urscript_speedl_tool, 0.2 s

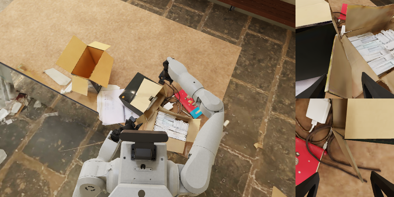R 168 1269 628, 3 97 -23, -84 15 52, 71. L -45 1276 304, 71 44 55, 66 -15 -74, 49. Camera 1447, 1 93 36, 100 -1 0

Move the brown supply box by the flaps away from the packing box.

speedl(in_tool([-0.001, -0.010, 0.045, 0.01, 0.02, 0.01]), a=5) # right
rq_move(112) # right
speedl(in_tool([-0.002, -0.006, 0.030, -0.01, -0.01, 0.01]), a=5) # left
rq_move(150) # left
